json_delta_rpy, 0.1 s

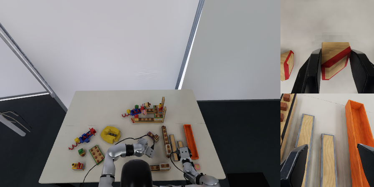R 268 -301 100, 90 -11 -41, 0 -96 27, 55. L 270 -22 43, 4 7 -100, -86 51 0, 31. Camera -64 -9 1015, 67 -3 -74, -4 -100 0

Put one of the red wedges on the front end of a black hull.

{"right": {"position": {"x": 3.0, "y": 23.6, "z": 2.1}, "rotation": {"roll": -0.8, "pitch": 1.0, "yaw": 6.4}}, "left": {"position": {"x": -3.3, "y": 11.1, "z": 0.6}, "rotation": {"roll": -6.4, "pitch": 3.1, "yaw": 1.0}, "grip": 0.23}}
